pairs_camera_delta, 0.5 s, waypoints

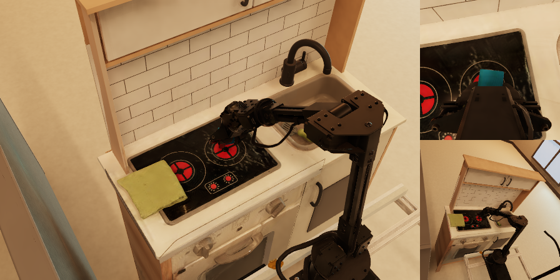R 39 -1 997, -16 31 94, 93 -29 25, 31. Camera 799, 1 -65 -76

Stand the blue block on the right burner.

position x=-2 y=+17 z=+1 rotation rx=+0.0 ry=-0.5 rz=-0.3 grip=-31
